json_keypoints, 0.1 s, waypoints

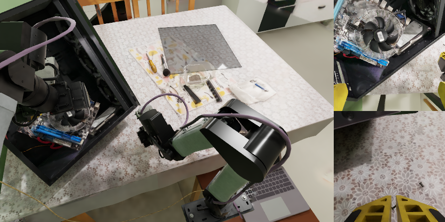R 325 -61 55, 78 19 -60, 24 -97 1, 4. L 276 145 315, 49 -2 -87, 0 -100 2, 94. Camera -124 -5 719, 59 -18 -78, -30 -95 -1
{"right": {"points": [231.2, -84.1, 127.0, 321.8, -49.6, 55.2, 327.7, -73.3, 55.5]}, "left": {"points": [216.7, 147.7, 419.7, 275.3, 87.9, 316.4, 275.9, 202.3, 313.9]}}

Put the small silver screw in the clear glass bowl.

{"right": {"points": [231.0, -83.7, 130.8, 322.2, -49.5, 59.8, 327.8, -71.9, 59.9]}, "left": {"points": [216.6, 147.8, 419.8, 275.3, 88.1, 316.5, 275.8, 202.4, 314.0]}}
